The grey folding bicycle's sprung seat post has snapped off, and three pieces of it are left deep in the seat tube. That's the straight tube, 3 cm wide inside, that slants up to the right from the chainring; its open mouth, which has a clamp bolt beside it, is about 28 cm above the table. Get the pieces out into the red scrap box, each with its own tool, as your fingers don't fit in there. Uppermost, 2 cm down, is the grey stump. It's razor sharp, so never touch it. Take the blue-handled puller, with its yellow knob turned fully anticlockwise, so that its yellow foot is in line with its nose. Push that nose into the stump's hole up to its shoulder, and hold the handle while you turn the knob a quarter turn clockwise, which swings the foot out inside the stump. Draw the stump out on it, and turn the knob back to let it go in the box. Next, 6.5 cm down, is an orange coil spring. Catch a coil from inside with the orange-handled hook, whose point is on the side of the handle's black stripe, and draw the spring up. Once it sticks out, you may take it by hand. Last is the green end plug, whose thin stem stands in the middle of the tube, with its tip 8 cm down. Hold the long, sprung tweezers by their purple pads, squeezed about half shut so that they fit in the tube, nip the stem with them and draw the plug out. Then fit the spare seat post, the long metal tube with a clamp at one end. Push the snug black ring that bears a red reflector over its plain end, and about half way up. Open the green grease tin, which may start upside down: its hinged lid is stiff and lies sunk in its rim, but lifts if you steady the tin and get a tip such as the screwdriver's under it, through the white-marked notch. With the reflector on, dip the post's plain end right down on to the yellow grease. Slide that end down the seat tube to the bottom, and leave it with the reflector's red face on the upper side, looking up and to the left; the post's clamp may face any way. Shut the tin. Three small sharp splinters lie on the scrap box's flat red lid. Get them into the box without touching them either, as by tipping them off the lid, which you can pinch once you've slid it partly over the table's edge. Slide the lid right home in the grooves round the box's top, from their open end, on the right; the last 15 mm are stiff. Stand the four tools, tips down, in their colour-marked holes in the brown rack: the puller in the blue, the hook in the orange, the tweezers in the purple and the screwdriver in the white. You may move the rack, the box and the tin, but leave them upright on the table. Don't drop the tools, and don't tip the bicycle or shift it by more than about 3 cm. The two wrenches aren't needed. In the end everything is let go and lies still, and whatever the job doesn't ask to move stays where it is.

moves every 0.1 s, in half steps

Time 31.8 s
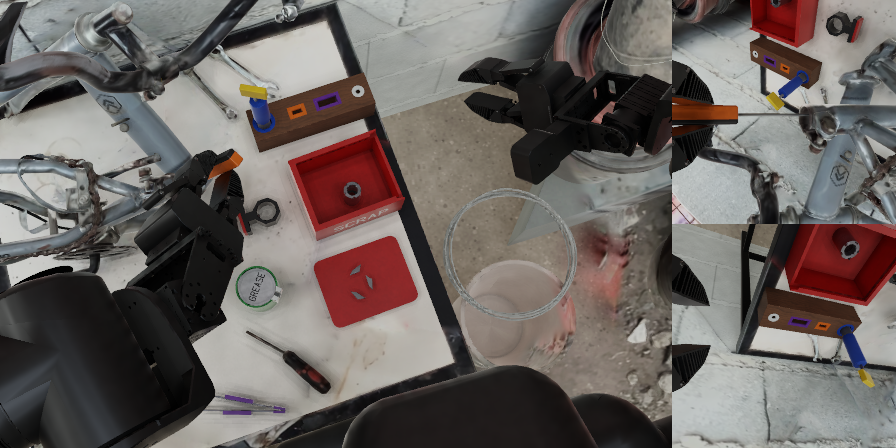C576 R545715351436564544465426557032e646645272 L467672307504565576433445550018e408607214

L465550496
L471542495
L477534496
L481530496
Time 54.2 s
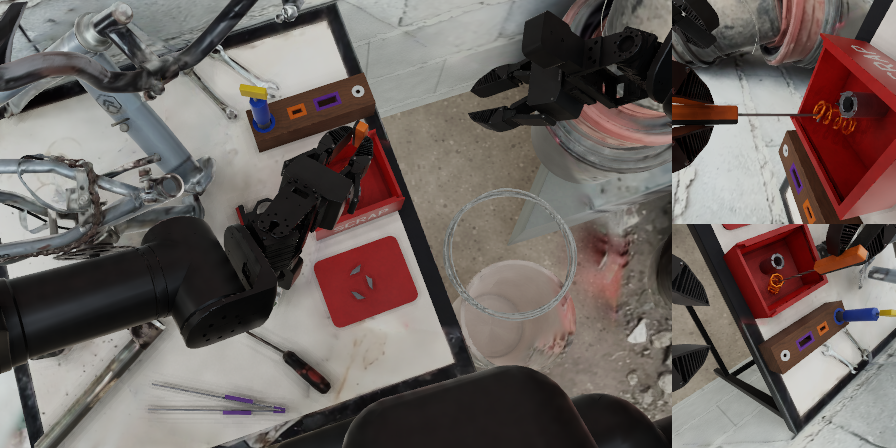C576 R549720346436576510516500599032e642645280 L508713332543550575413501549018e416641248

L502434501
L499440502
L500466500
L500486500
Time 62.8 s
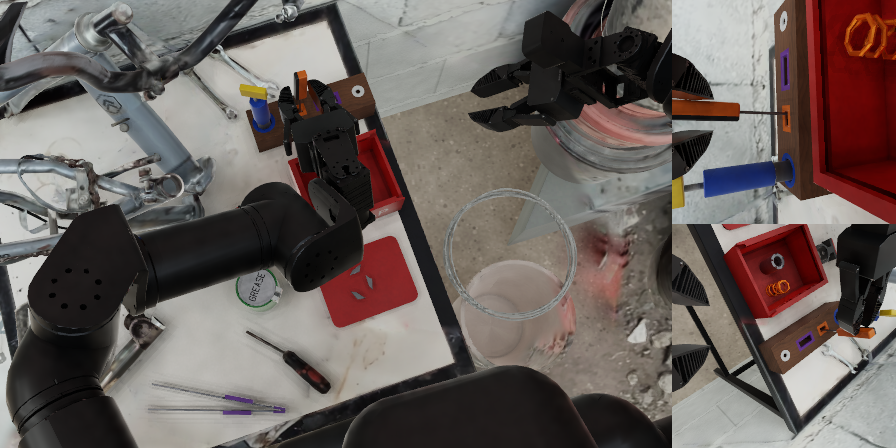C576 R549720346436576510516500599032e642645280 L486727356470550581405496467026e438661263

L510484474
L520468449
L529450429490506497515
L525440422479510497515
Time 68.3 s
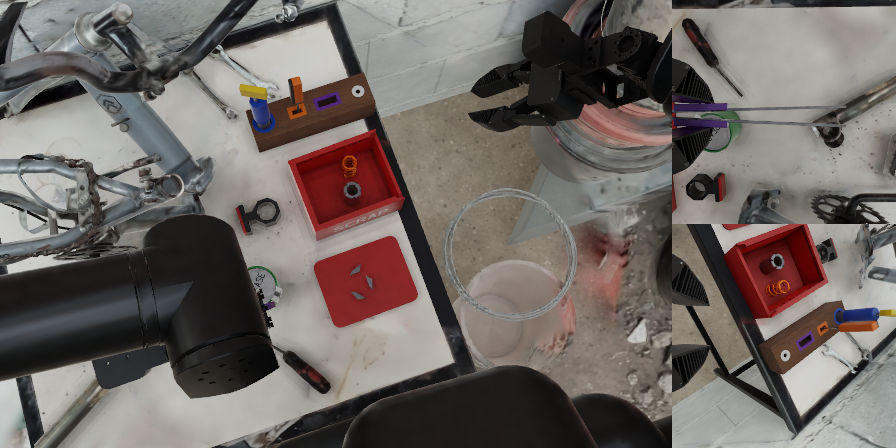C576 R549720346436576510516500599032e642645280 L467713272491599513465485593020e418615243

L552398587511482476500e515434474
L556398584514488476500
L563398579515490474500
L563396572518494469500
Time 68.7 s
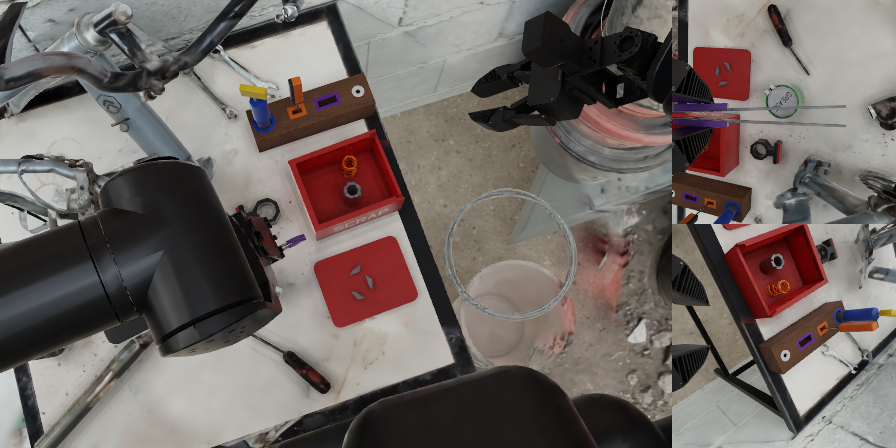C576 R549720346436576510516500599032e642645280 L479693288508598520455485588020e419606238

L562392569519498467500
L547386568524504465500e473494455
L534380565530510464500e463504444
L501388556532516468500
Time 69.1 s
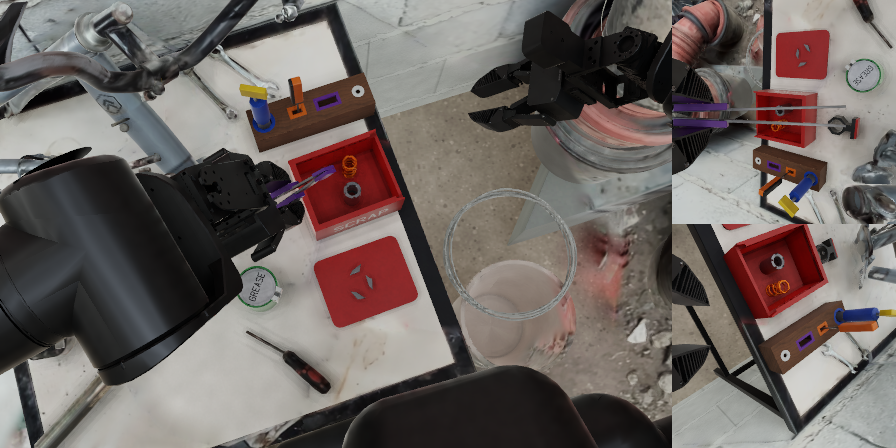C576 R549720346436576510516500599032e642645280 L487670301533587536456481588020e414606229

L481400546531522474500
L465434533525520484500
L462460522518516492500
L466500508506508497500
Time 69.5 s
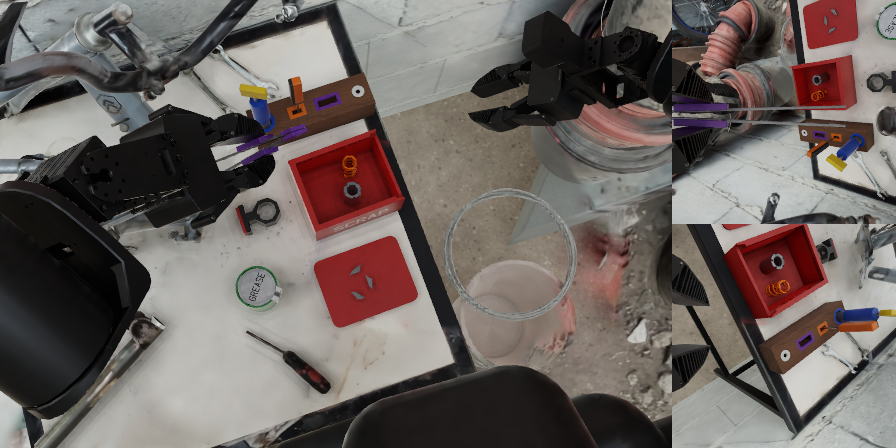C576 R549720346436576510516500599032e642645280 L480658308546577544465470589020e406614219

L469526501
L483526497
L494510499
hold
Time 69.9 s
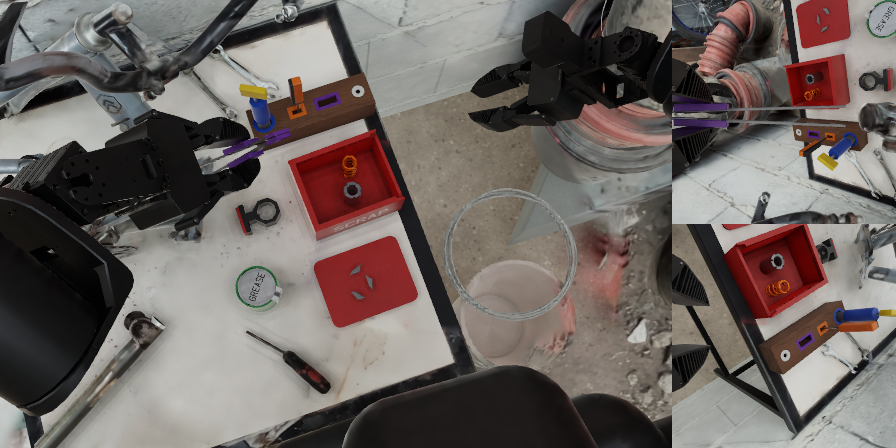C576 R549720346436576510516500599032e642645280 L477661308547577544465471589020e404616217

hold
L491510500
L480520498
L479526497
L482524499
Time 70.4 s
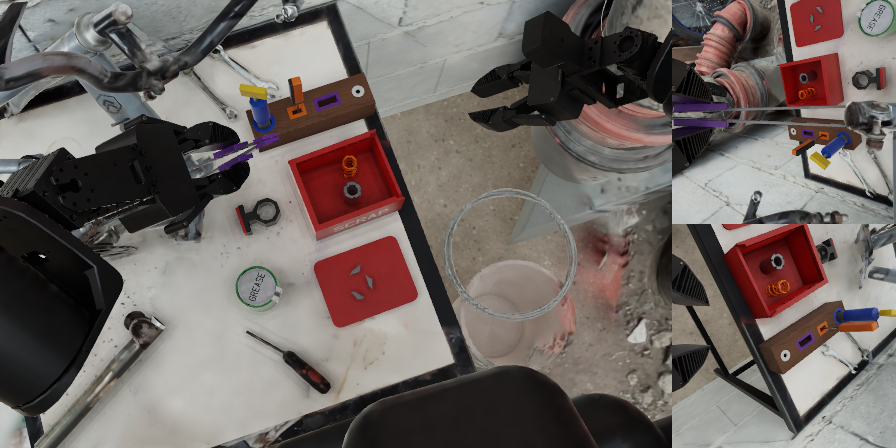C576 R549720346436576510516500599032e642645280 L474664308547577544465470589020e402619214

L479528500
L475534500
L469546498
L464552498
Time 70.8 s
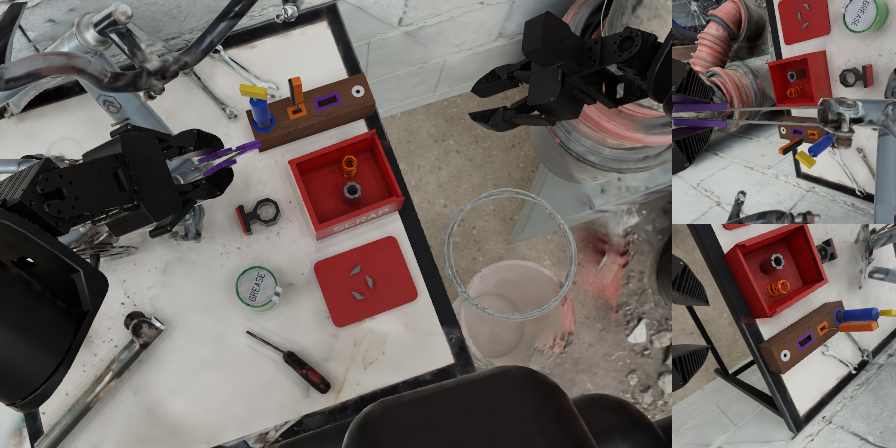C576 R549720346436576510516500599032e642645280 L468671308547577544465470589020e400623211

L465550496
L470544497
L479534497
L483528497
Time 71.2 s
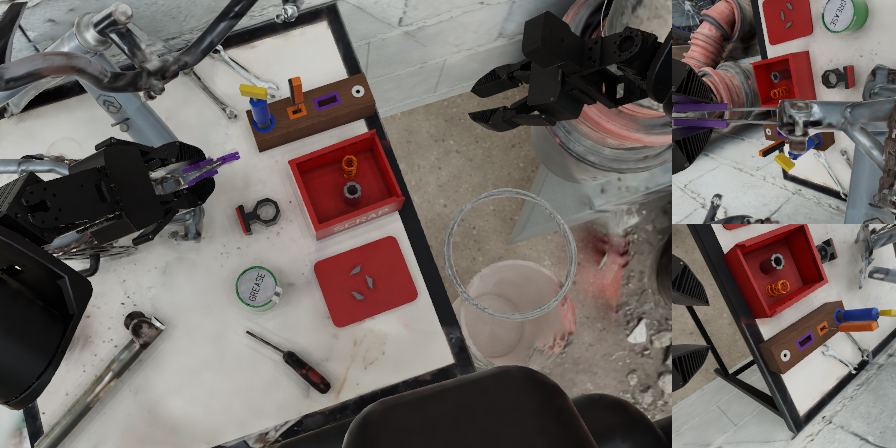C576 R549720346436576510516500599032e642645280 L463678308547577544465470589020e399628208

L492514498
L497506498
L494508499
L488514500
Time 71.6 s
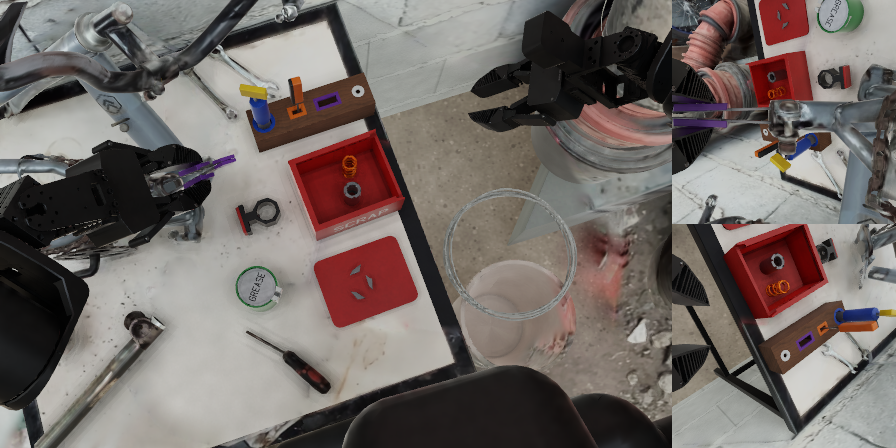C576 R549720346436576510516500599032e642645280 L462680308547577544465470589020e399629207

L487520499
L484520500
L481524501
L478528502
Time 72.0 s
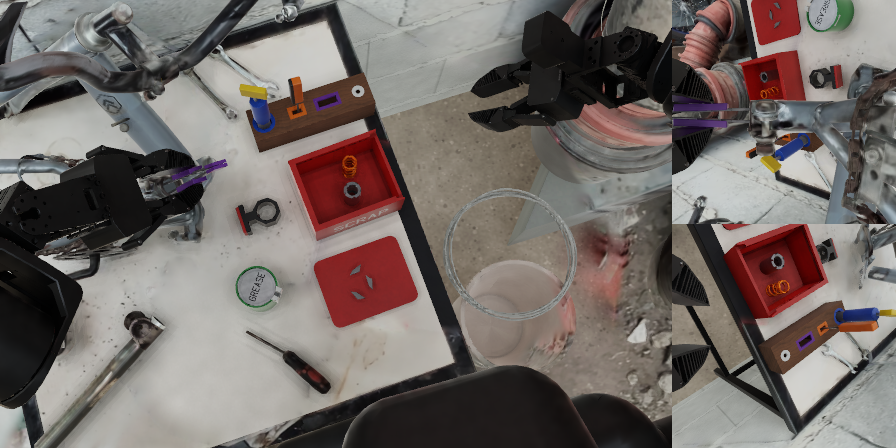C576 R549720346436576510516500599032e642645280 L459684308547577544466470589020e398631205

L487518499498498499488
L494508499498498499488
L498500499500498500491
L498500499501498498492
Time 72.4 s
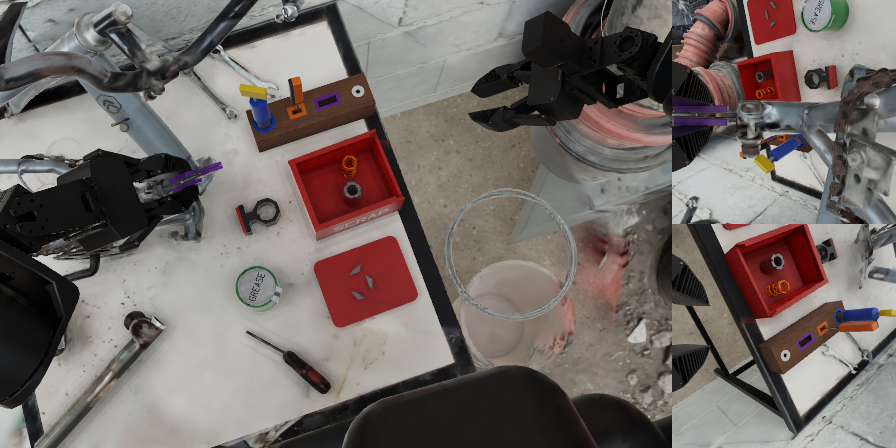C576 R549720346436576510516500599032e642645280 L457686308547577544465471589017e398632205

L500500500500500500492
L500502500500500500492
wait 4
L509488500
L519476499
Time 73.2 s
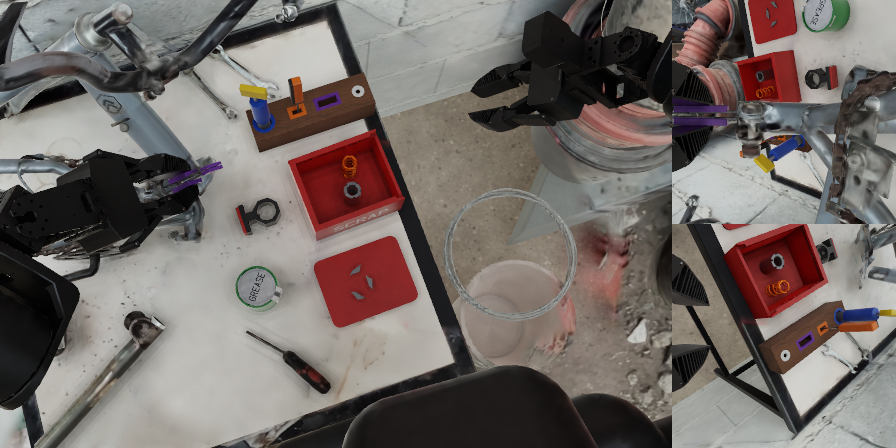C576 R549720346436576510516500599032e642645280 L457685308546577544464471589017e398632205

L534458501
L541450500
L550438501
L556430499
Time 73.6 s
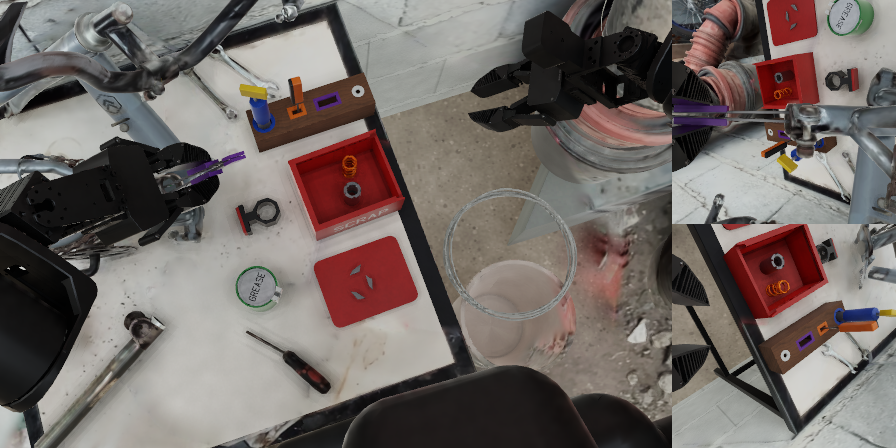C576 R549720346436576510516500599032e642645280 L466675308547577544464471589017e400625210

L560424499
L557424500
L556426502
L556426502
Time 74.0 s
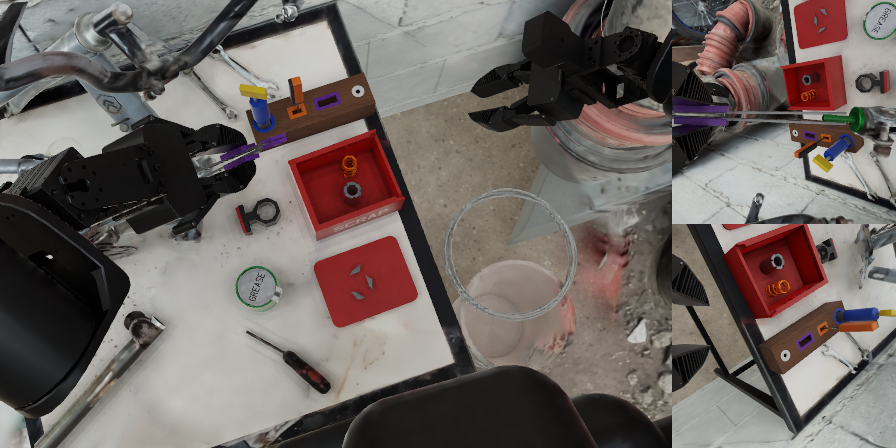C576 R549720346436576510516500599032e642645280 L478661307547577543464472589017e403617216

L551452503505500496490
L542478507507500492490
L550536512511498476490
L566576517519496462490
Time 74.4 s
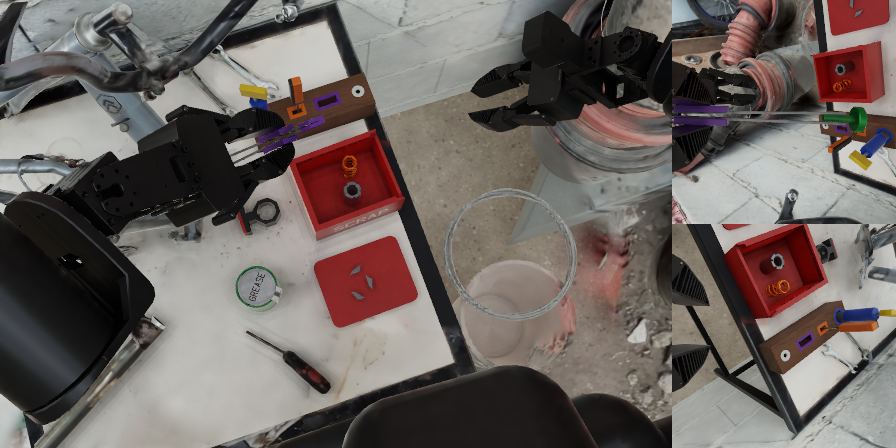C576 R549720346436576510516500599032e642645280 L488660311554566551459468585017e404619218

L562620517515484449490
L555634524513474441490
L534644533501462441490e490606510
L519646540493454443490e506598531
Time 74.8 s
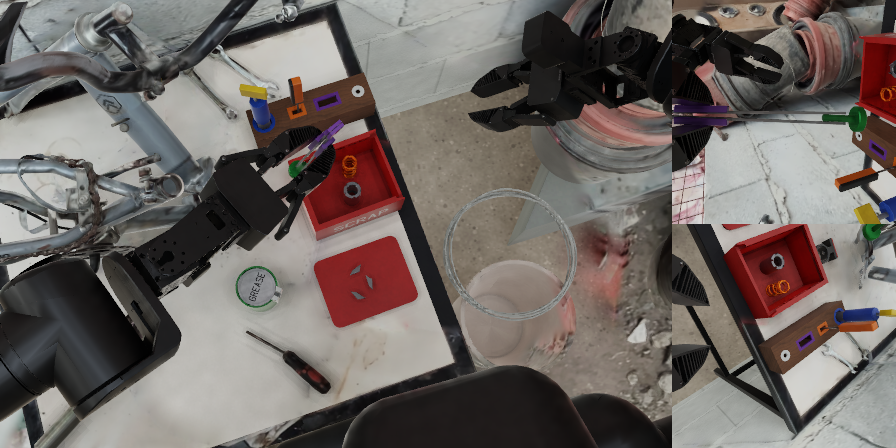C576 R549720346436576510516500599032e642645280 L496683319561536571430482569017e400640218

L503626543489458459490
L498612536485464469490
L499576522491480483490
L502564504494496494490
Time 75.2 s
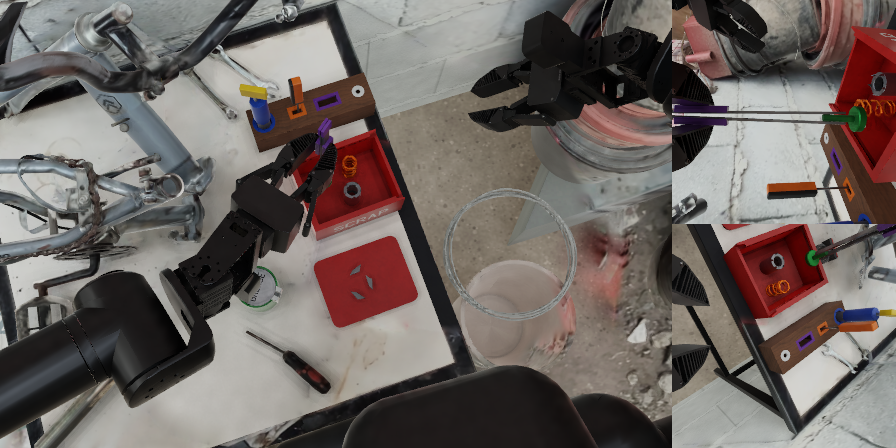C576 R549720346436576510516500599032e642645280 L496703325551531580416500554017e403653225

L500530500
L500510500
hold
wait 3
L499526502
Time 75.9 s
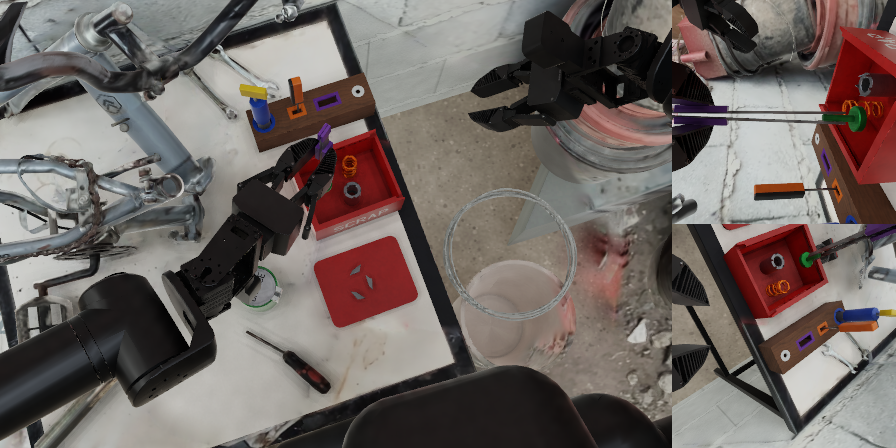C576 R549720346436576510516500599032e642645280 L496706325552531580416500554017e403655225

L499552502501498498490
L498574496
L498572496497498498490
L498556499
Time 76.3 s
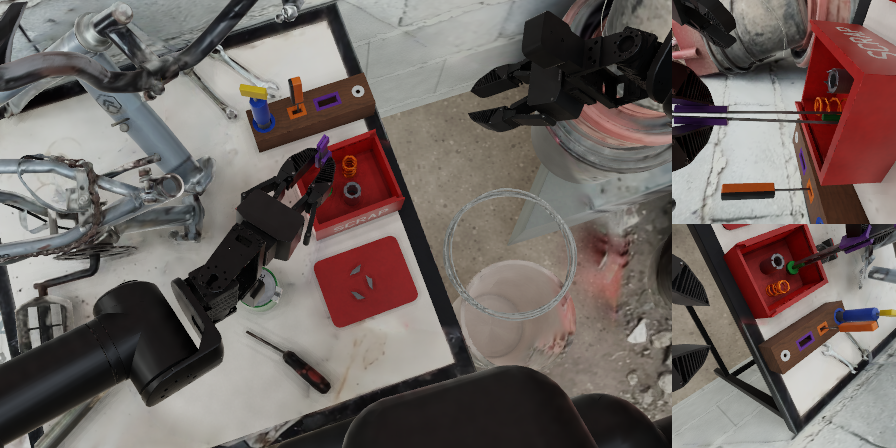C576 R549720346436576510516500599032e642645280 L496717325551530581415501553017e405661227

L499542497
L501522498500500500514
L501510498500500500508
L501502498500500500506
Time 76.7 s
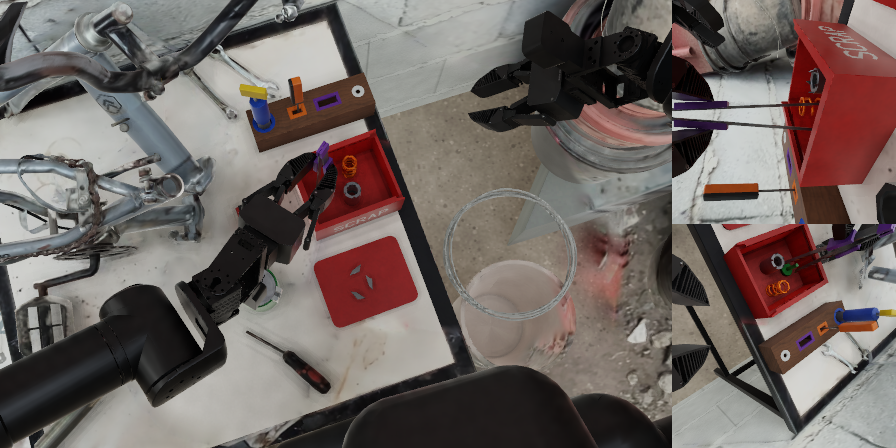C576 R549720346436576510516500599032e642645280 L496721325551530581415501553024e406663227

hold
hold
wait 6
L500476500
L500452500
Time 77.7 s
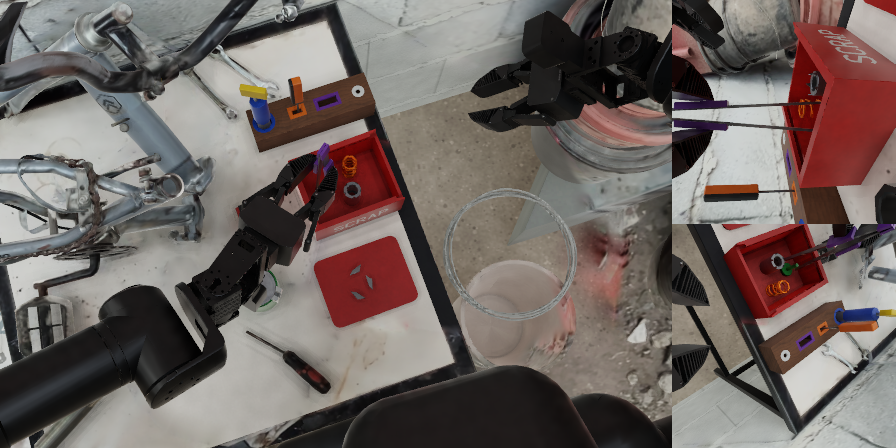C576 R549720346436576510516500599032e642645280 L496721325551531580415502553025e405662227

L500426504501500498493
L500418504501500498493
L500426504503500499494
L500436504
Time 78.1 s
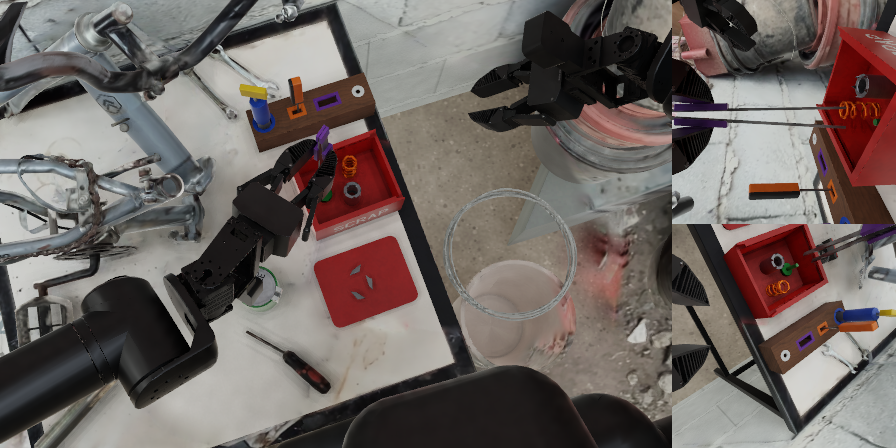C576 R549720346436576510516500599032e642645280 L496706325551531580415502553020e403656225

L499464502
L499482502
hold
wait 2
L502498513504486493500
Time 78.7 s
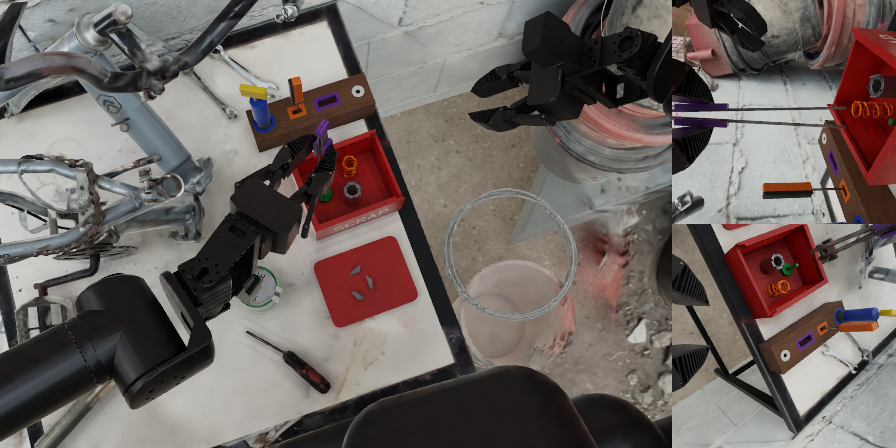C576 R549720346436576510516500599032e642645280 L496702326549529582414502551020e403655226

L505498524509472484500
L516504546508456482500
L513506570505444482500
L522504591501438489500
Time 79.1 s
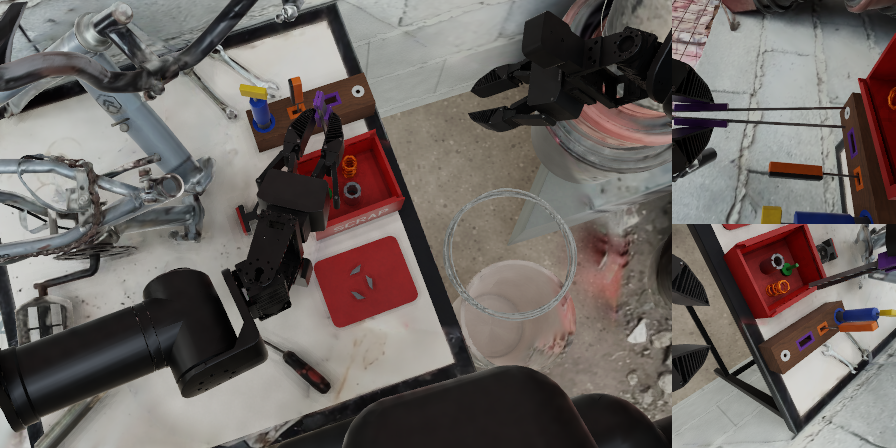C576 R549720346436576510516500599032e642645280 L496702337520521596402509518020e413665238

L516508606496432495500
L518514595491436504500
L513526579485438510500
L506530550485460510500
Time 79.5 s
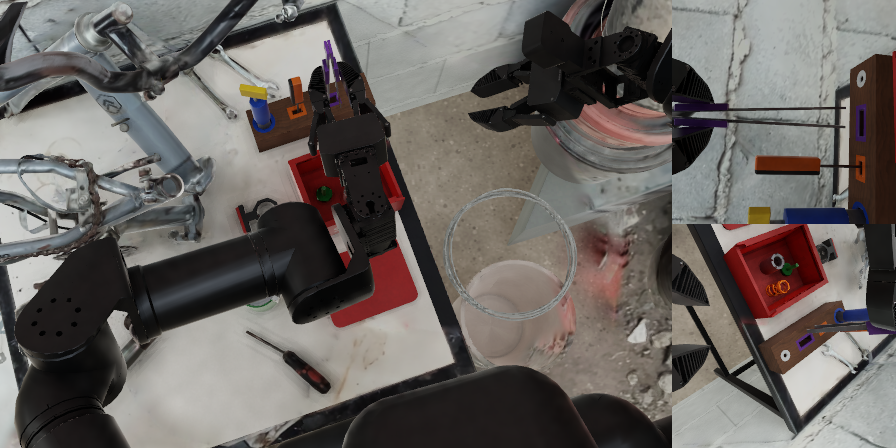C576 R549720346436576510516500599032e642645280 L499706354476528593404505474020e437672258

L500526528489478507500e558500531
L484526528494490506500
L490516538
L487510527
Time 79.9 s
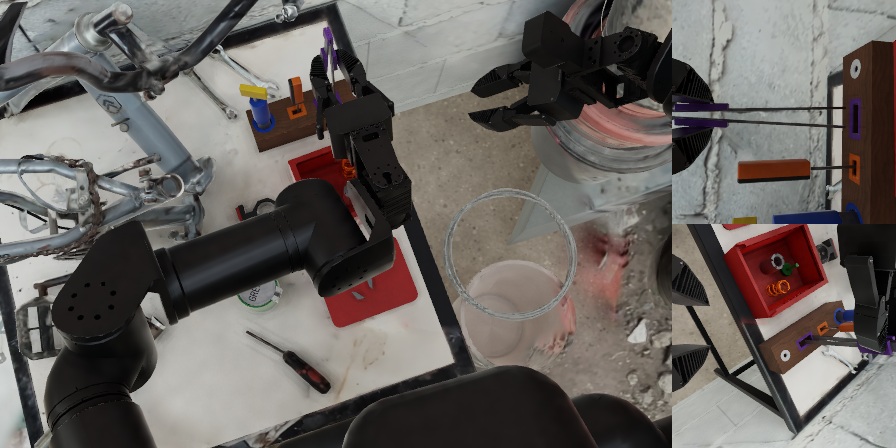C576 R549720346436576510516500599032e642645280 L497710360469530590405501467020e444672261

L495502509
hold
hold
L502508501
L501516498501502498500
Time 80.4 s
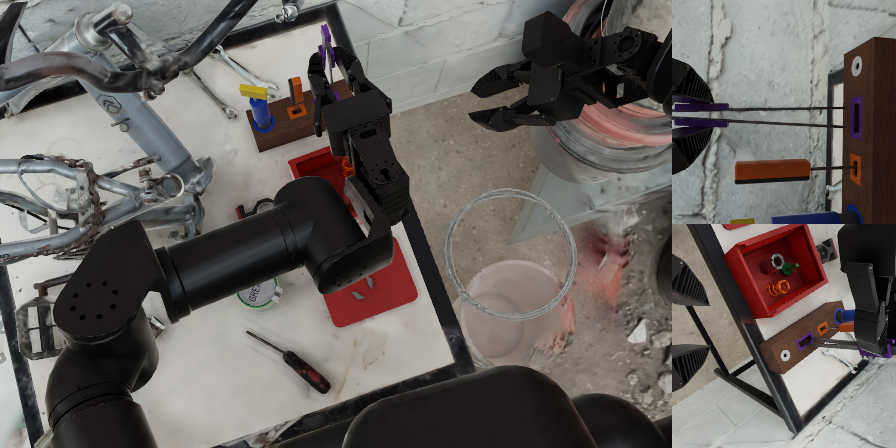C576 R549720346436576510516500599032e642645280 L496711361469530590406501467020e444673261

L499520497
L497520498
L497516501
L500516500
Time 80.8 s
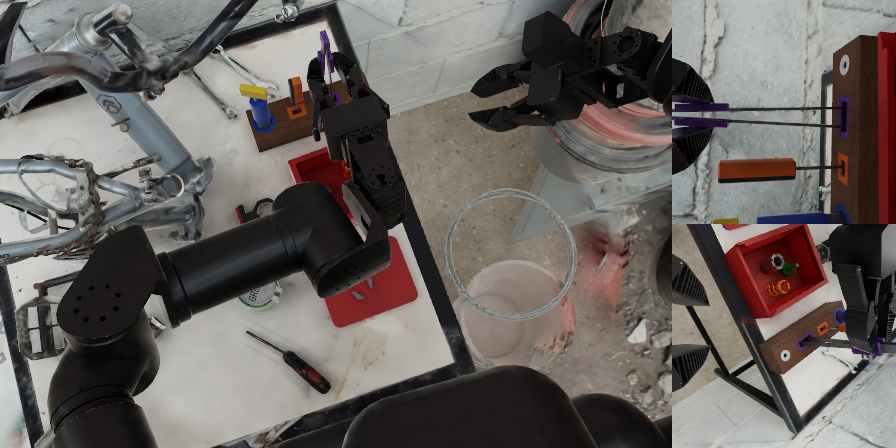C576 R549720346436576510516500599032e642645280 L496714361470530590405502468020e444674260

L503510499
L503506499
hold
hold
L502518501
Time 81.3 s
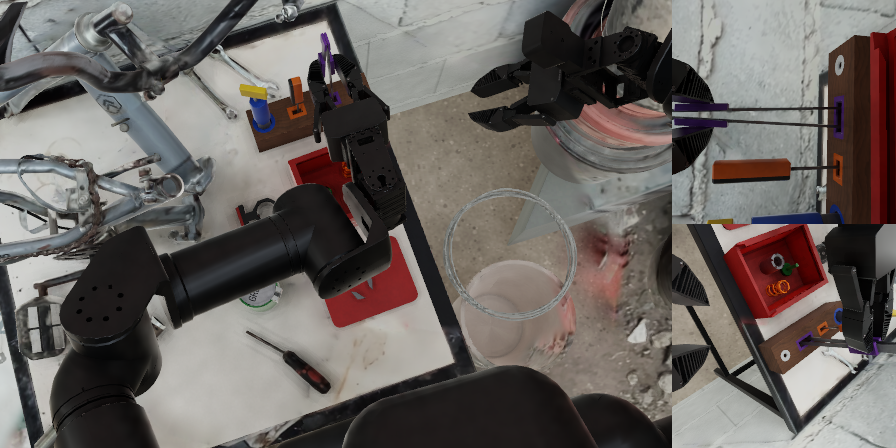C576 R549720346436576510516500599032e642645280 L496716361470530590405502468020e445675260

L502534501
L498542499
L498536499
L500528500
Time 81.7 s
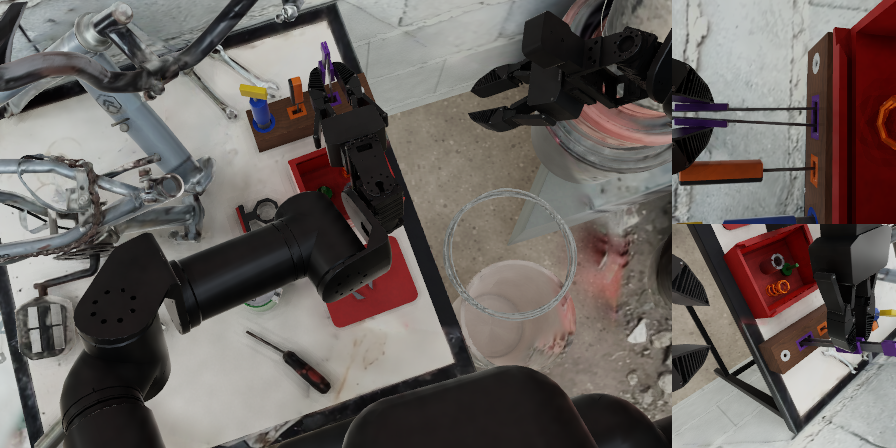C576 R549720346436576510516500599032e642645280 L496722361470530590405502468020e446678259

L501522498
L501512498
L500504500
hold
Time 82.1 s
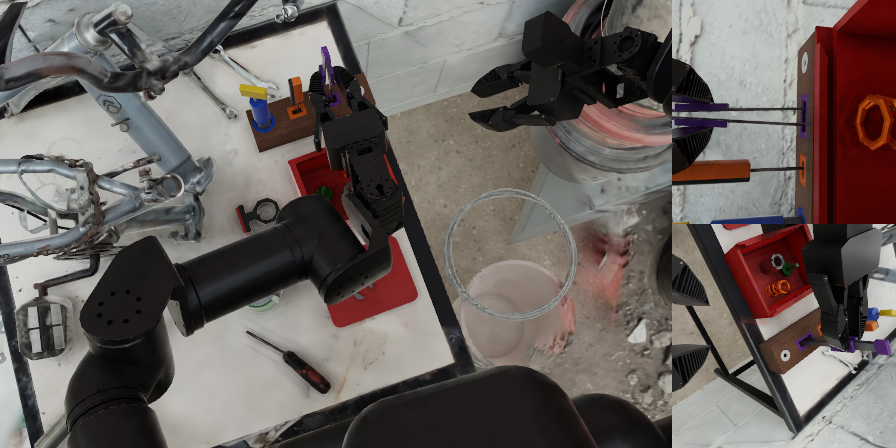C576 R549720346436576510516500599032e642645280 L496724361470530590405501468020e447679259

hold
hold
L502500501500500500514
L502500501500500500514
L500500500500500500511
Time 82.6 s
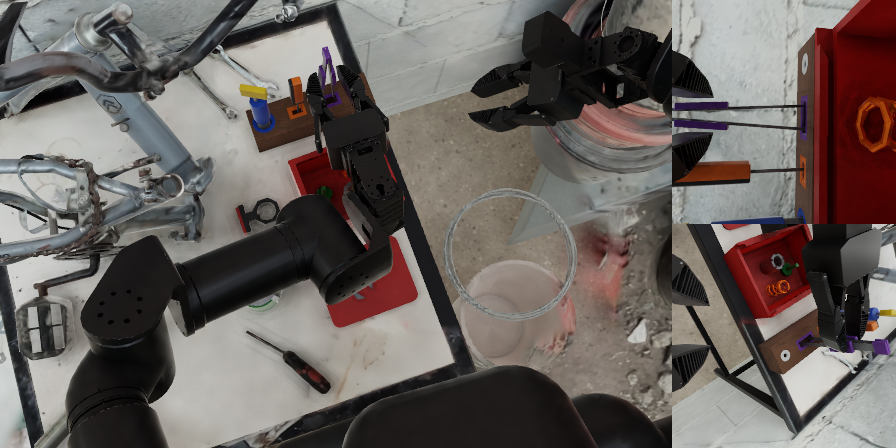C576 R549720346436576510516500599032e642645280 L496724361470530590405501468031e447679259

hold
hold
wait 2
R487506470506500510510
R476512441511502522510
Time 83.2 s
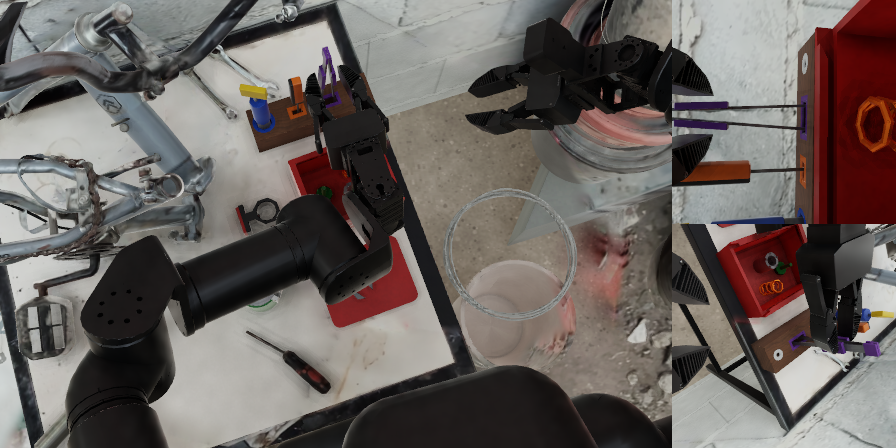C576 R547720344432572514517497599037e643645277 L496724361470530590405501468033e447679259

R459528394502510533508 L510492471
R443532374493518540500 L518482444
R428534363477528537500 L523482435498504496540
R422534369462538534500 L517486438496506495540
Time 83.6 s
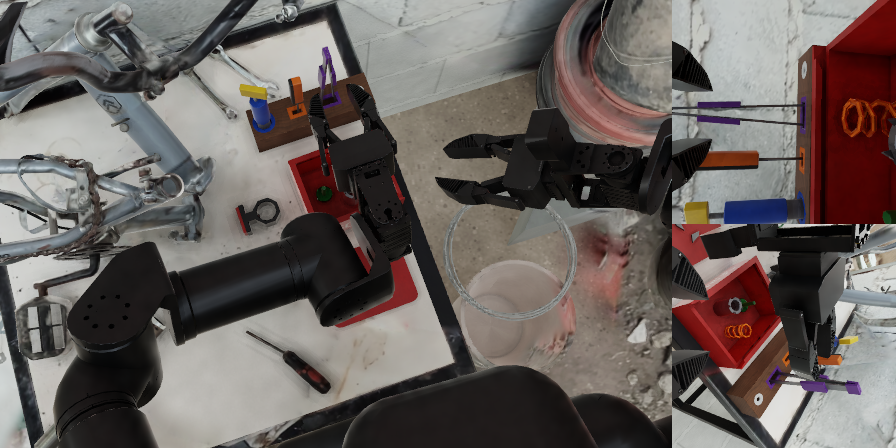C576 R535724322419554524534510594042e647648270 L499722351471531590405502468050e441679256

R415530374451544525500 L479510444485522482540
R414534376445548517500 L449532448476536470525
R410528375444542505500 L411526434471530454513
R411532369442536497500 L414510417469526441505
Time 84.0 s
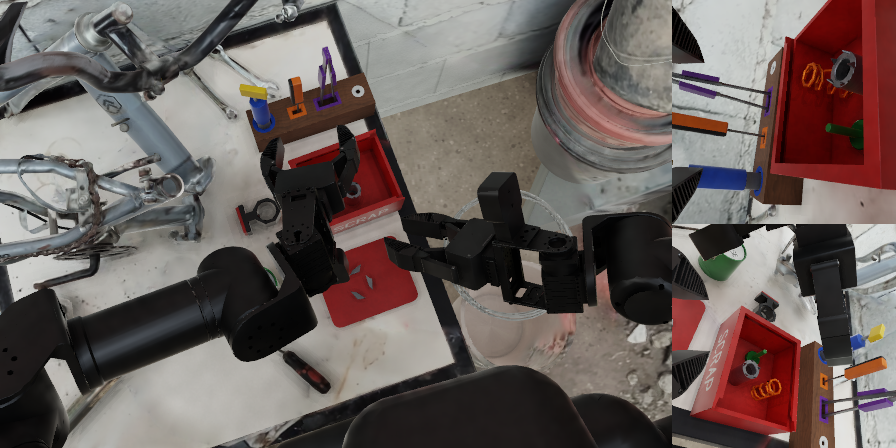C576 R520731302423556531558541570042e642655277 L491727340497549587403520486083e421674244

R412530372452518487500 L414494401469512437500
R416534368461502480500 L416484393469502437500
R420534377480484475500 L432486384465492436500
R422538378492472473500 L436492381460484441500
